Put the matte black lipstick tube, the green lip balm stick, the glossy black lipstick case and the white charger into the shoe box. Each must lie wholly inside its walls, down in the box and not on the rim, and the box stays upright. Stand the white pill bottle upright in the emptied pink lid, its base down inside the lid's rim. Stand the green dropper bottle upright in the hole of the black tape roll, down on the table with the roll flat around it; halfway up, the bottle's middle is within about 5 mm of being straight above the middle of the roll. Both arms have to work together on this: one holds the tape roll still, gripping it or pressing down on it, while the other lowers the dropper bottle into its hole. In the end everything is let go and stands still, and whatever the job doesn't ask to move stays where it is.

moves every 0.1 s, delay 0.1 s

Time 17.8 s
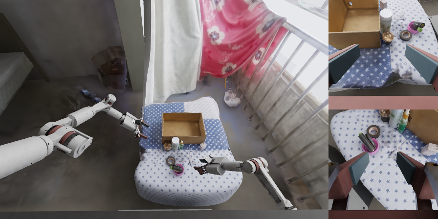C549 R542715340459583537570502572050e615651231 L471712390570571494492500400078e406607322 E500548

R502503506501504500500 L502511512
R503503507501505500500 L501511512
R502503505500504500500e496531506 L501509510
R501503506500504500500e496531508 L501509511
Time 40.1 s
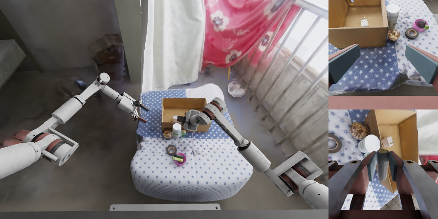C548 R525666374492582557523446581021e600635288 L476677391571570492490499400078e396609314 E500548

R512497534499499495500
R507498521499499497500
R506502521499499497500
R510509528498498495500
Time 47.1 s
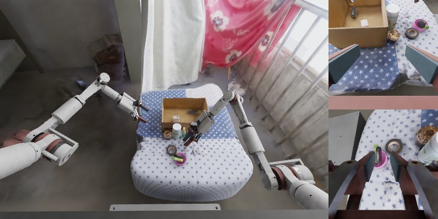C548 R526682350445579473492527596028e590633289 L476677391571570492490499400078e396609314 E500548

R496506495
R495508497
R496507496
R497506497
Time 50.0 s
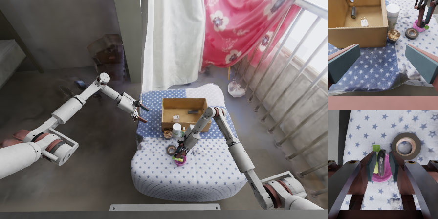C548 R516699342460590483497517598023e584640277 L476677391571570492490499400078e396609314 E500548

R500501499500500500494
R500501500500500500494
R500501500500500500494
R500500500500500500494
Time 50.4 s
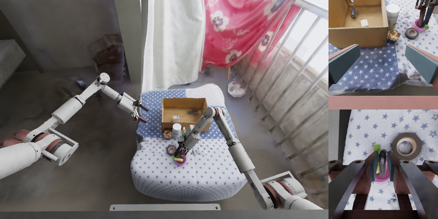C548 R516699342460590483497517598015e584640277 L476677391571570492490499400078e396609314 E500548

hold
hold
hold
R497489501500500500495
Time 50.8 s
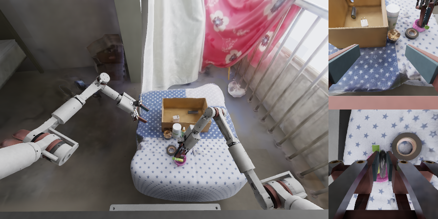C548 R516699342460590483497517598013e583640277 L476677391571570492490499400078e396609314 E500548

R494477502500500500507
R494471502
R496471501
R498483501
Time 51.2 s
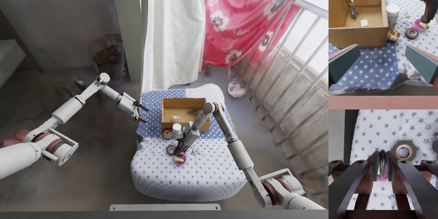C548 R514690342461590483496517598013e582639279 L476677391571570492490499400078e396609314 E500548

R499496501
hold
hold
R502492510503497499500
R505485521506495498500
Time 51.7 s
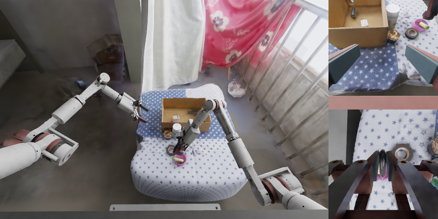C548 R514687343461591483495516599013e582638281 L476677391571570492490499400078e396609314 E500548

R506476533509493497500
R506470539511492497500
R507469544512492497500
R507471545512491496500
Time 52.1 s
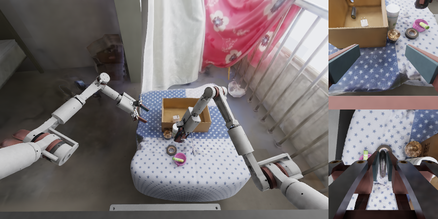C548 R516676356465593492485503599013e582632291 L476677391571570492490499400078e396609314 E500548

R506478541511492497500
R506485536510493497500
R506489532508494497500
R506492534508494498500
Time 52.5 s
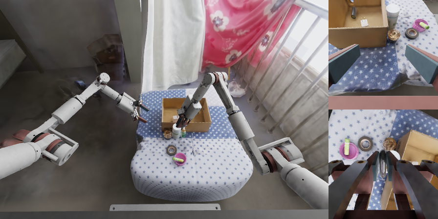C548 R518668372470595502473489596013e583624300 L476677391571570492490499400078e396609314 E500548

R506496535508494498500
R506498534508495497500
R506499534508494497500
R506501535508494498500
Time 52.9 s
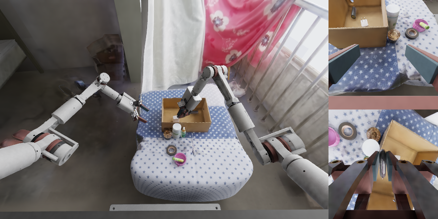C548 R521667387473595512464479591013e584618306 L476677391571570492490499400078e396609314 E500548

R506502534508494498500
R506509531509494497500
R506516530509494497500e495500500
R505518527508493497500e494501499
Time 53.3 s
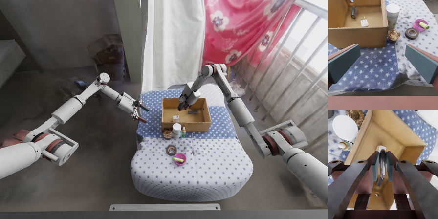C548 R524669402475594522455468584013e584614309 L476677391571570492490499400078e396609314 E500548

R502522522508494498500
R503529518508494498500
R503532515508494498500
R502532514508494498500
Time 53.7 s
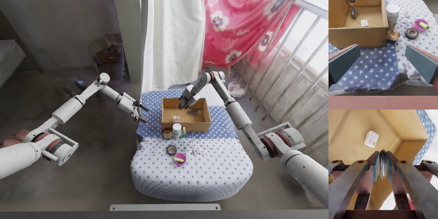C548 R525679412475591532446460574013e583616308 L476677391571570492490499400078e396609314 E500548

R501532512507494497500
R501529510506495498500
R501519505504497499500
R501516503503498499500
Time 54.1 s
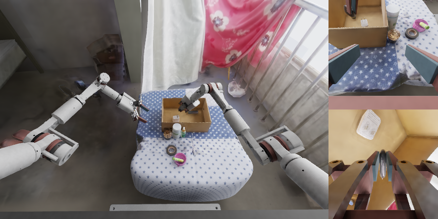C548 R526691417475589539439454565013e583618306 L476677391571570492490499400078e396609314 E500548

R500515505503498499500
R501515504502498499500
R501512503502498499500
R501508502
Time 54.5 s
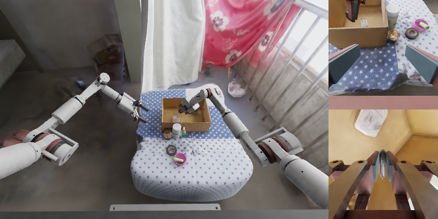C548 R526696419475587542437452561013e582619305 L476677391571570492490499400078e396609314 E500548

R500507501
R500506501e493501498
R500506501e493502497
R498505500
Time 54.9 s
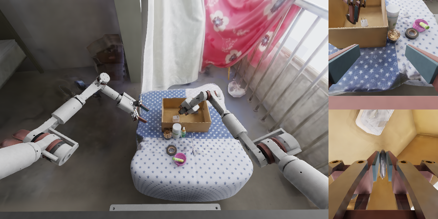C548 R527699419476587543436453560013e580619304 L476677391571570492490499400078e396609314 E500548

R499506500
R500505501
R500504500
R500502500500500500517
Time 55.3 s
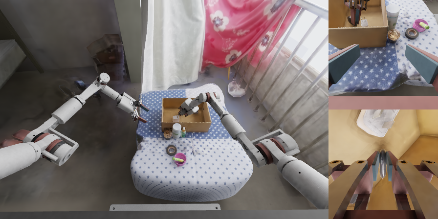C548 R527702419476587542436453561013e579619304 L476677391571570492490499400078e396609314 E500548

R500501500500500500517
R500500500500500500513
hold
hold
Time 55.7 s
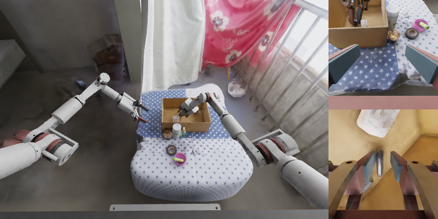C548 R527702419476587542436453561028e579619304 L476677391571570492490499400078e396609314 E500548

hold
hold
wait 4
R502490498
R505479495501500500500
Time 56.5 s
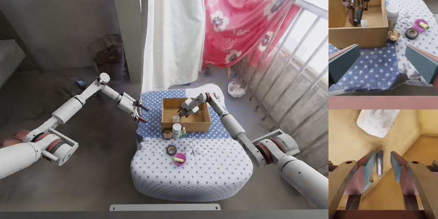C548 R526701419476587542436453560029e580620304 L476677391571570492490499400078e396609314 E500548

R505471491500501503500
R503469485498503505500
R501464479496506508500
R500461474494508511500
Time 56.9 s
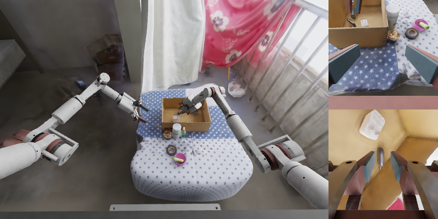C548 R527688414472587542441450563029e585624300 L476677391571570492490499400078e396609314 E500548

R501464469493508512500
R500467465493508512500
R500479465494508510500
R500489466495507509500
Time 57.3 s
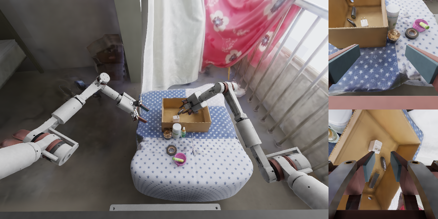C548 R526673400462585537458449575029e589630293 L476677391571570492490499400078e396609314 E500548

R500493469495505508500
R500497469495505508500
R500500466495506508500
R500502465495505507500
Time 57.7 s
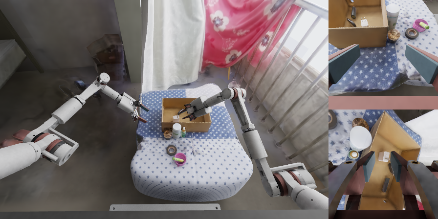C548 R526670387455582534471450582029e591637284 L476677391571570492490499400078e396609314 E500548

R500503466495505508500
R499503465495506508500
R500504466495505507500
R499507467495505508500e507514467
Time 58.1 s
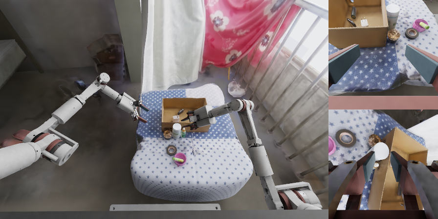C548 R525670372448579532484454587029e592643271 L476677391571570492490499400078e396609314 E500548

R499509466495506508500
R499510467495505507500
R499513468495505508500
R500516468495506508500
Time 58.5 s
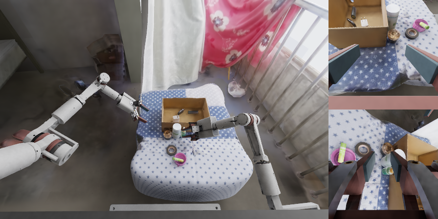C548 R524673359441575531495459591029e594648257 L476677391571570492490499400078e396609314 E500548

R500517469495506507500
R499518470495505508500
R499520469495505508500
R500520470495506507500
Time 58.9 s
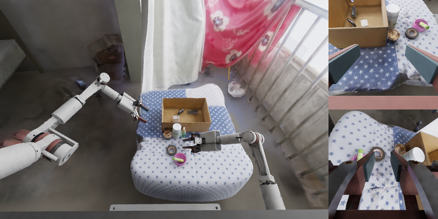C548 R524680346435570531508466594029e593651240 L476677391571570492490499400078e396609314 E500548

R498519474495505507500
R497518478496504506500e501500471
R497516482497503505500e502499477
R498514485497503504500
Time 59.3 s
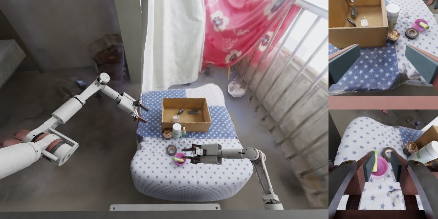C548 R523686337431565532518472594029e592652227 L476677391571570492490499400078e396609314 E500548

R499509491498502502500
R496507498
R493506502
R494506502
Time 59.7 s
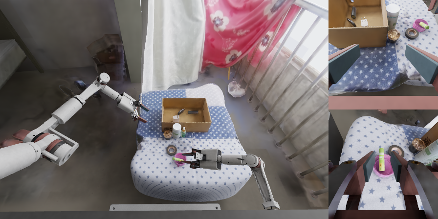C548 R522690334430564532521475595029e592651222 L476677391571570492490499400078e396609314 E500548

R495504501
R496504501
R496504502
R496503502
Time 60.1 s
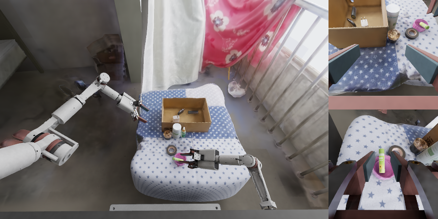C548 R520692335430564532521475595029e591651223 L476677391571570492490499400078e396609314 E500548

R496503501
R497503501
R499502500
R500501500
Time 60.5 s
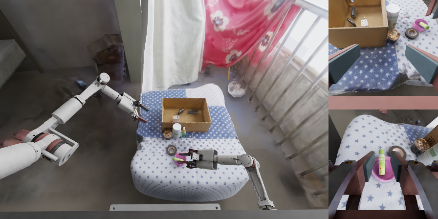C548 R519693335430564532521475595029e590651223 L476677391571570492490499400078e396609314 E500548

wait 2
R493507502499499499500
R485513504499498498500
R484512505
R487510504
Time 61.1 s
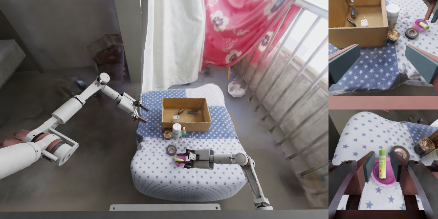C548 R515696336430565531519476595029e588652225 L476677391571570492490499400078e396609314 E500548

R489510504
R489510504
R493506502
R498502501
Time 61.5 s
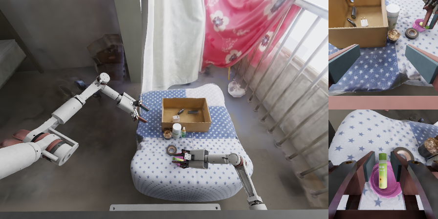C548 R511700338430565530519476595029e585652227 L476677391571570492490499400078e396609314 E500548

R500500501500499500495
R500500500500499500495
R500500500500500500495
R500501500500500500495
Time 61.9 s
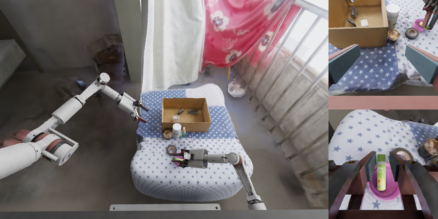C548 R511700338430565530518475595025e585652228 L476677391571570492490499400078e396609314 E500548

R500501500500500500495
R500500500500500500495
R500500500500500500495
R500501500500500500495
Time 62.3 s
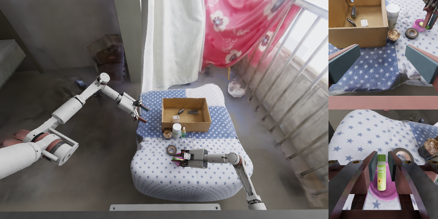C548 R511700338430565530518475595018e585652228 L476677391571570492490499400078e396609314 E500548

R500501500500500500495
hold
hold
hold
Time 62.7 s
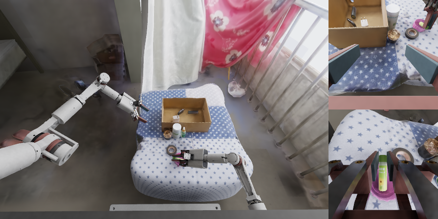C548 R511700338430565530518475595015e585652228 L476677391571570492490499400078e396609314 E500548

hold
R496489500500500500495
R493479500500500500507
R494474501
R497473501
R499484501
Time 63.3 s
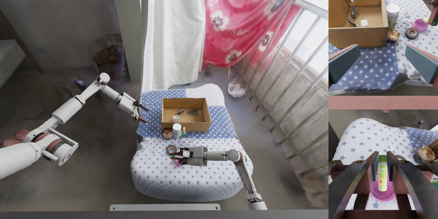C548 R509692338430565530518476595014e584651229 L476677391571570492490499400078e396609314 E500548

R499495501
hold
hold
R504491510498502500500
R508482520496505499500
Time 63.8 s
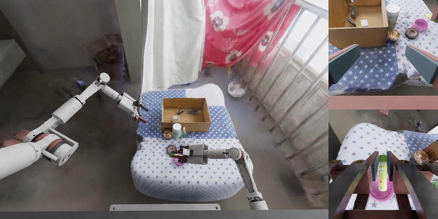C548 R509689339430565530518476595014e584651231 L476677391571570492490499400078e396609314 E500548

R511472532496507499500
R512466538495507499500
R513464542494508498500
R513465542494508498500
